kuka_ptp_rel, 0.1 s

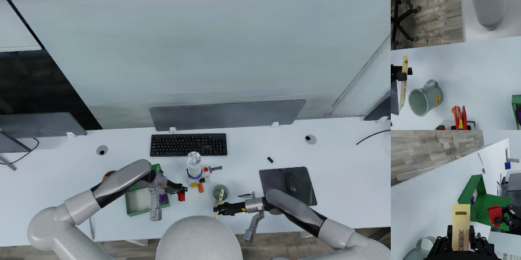R joints 79 80 -110 -118 -24 -40 4, 266 -92 142, -1 89 -46, 26 44 86, 26. L joints -100 49 108 -104 3 -38 -47, 353 74 165, -9 -50 -86, 0 86 -50, 16. Camera 55 -5 1252, 50 0 -87, -4 -100 -2

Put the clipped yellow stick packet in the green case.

R: PTP_REL {A1 -0.13, A2 -1.09, A3 0.06, A4 -1.32, A5 -0.53, A6 1.43, A7 0.40}
R: GRIP(0.6)
L: GRIP(0.0)
